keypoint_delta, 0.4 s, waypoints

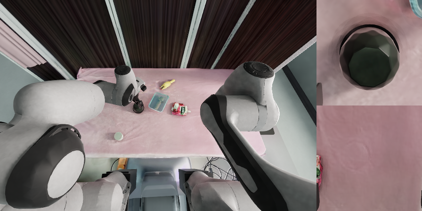R 247 567 203, 0 100 -2, 2 -2 -100, 85. L -153 752 366, 1 100 0, 74 -1 -67, 85. Camera 877, 0 91 42, 100 0 0

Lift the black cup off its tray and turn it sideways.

L503507503500500501499499500
